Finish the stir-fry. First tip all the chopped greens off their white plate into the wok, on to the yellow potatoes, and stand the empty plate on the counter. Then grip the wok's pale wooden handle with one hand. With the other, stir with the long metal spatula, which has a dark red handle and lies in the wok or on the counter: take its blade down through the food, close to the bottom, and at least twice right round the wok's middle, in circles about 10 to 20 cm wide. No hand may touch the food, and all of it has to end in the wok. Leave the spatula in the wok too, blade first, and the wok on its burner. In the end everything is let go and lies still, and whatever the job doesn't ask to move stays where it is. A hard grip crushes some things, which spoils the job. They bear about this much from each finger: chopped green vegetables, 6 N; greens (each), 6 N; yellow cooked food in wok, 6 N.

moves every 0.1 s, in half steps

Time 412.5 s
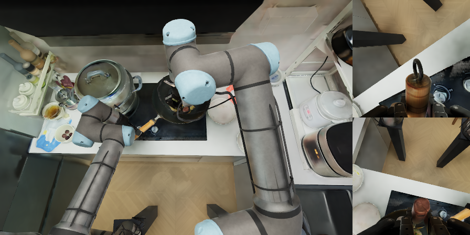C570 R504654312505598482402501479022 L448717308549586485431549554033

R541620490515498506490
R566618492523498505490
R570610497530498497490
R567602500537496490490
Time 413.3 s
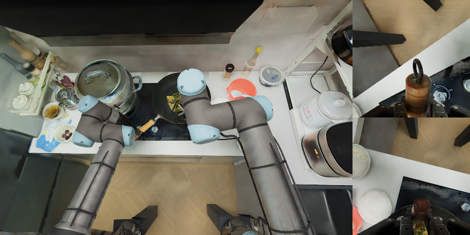C570 R516678314511599507403512478022 L448717308549586485431549554033

R512568553542498496490
R501572557541498504490
R482574555537498515490
R469574551534498521490
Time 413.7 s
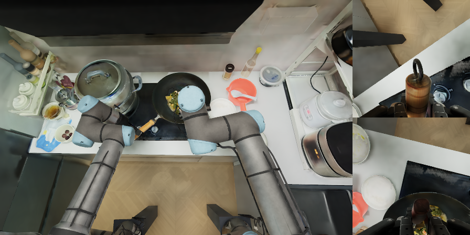C570 R516686321510597524403515479022 L448717308549586485431549554033

R455564539525498531490
R445554527518498536490
R439530509506496538490
R436510494498496539490
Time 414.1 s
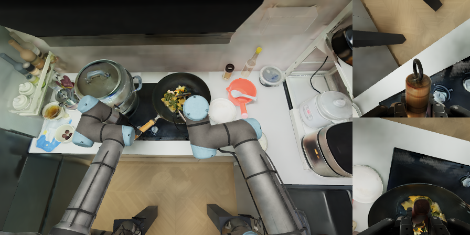C570 R510692324497595531402504479022 L448717308549586485431549554033

R441484475487496536490
R450464461479498534490
R464446449469498525490
R477430443464498518490
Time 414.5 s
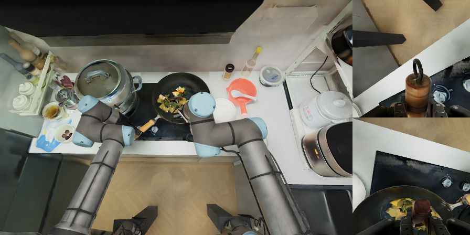C570 R504690321484596524403489478022 L448717308549586485431549554033

R495424440462498506490
R509422440461498498490
R524430446464498487490
R535438454468498479490
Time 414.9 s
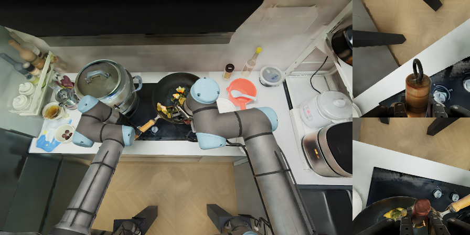C570 R504681314483598508403485479022 L448717308549586485431549554033

R547454466475498469490
R551466476482496464490
R553482492494496460490
R555492504504496461490
